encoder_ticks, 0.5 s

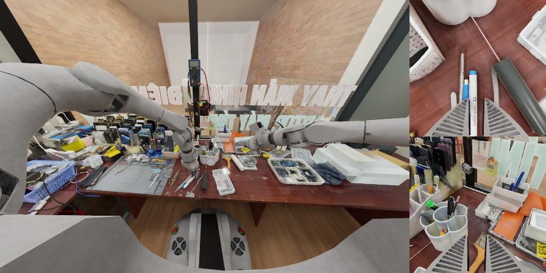R joints 21 -79 -128 -119 87 -14 -9, 381 -183 207, 69 42 -58, 52 -85 0, 25. L joints -19 22 136 -85 -130 40 16, 277 92 25, 14 -10 -98, -59 -81 0, 20. Base. Camera -235 25 618, 86 0 -50, 0 -100 0
2287,1153,597,699,3036,1886,1948,25,1828,2301,3593,1076,574,2504,2226,20,0,0,2048

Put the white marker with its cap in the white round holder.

2287,1153,597,699,3036,1886,1948,26,1837,2296,3593,1080,575,2498,2228,19,0,0,2048
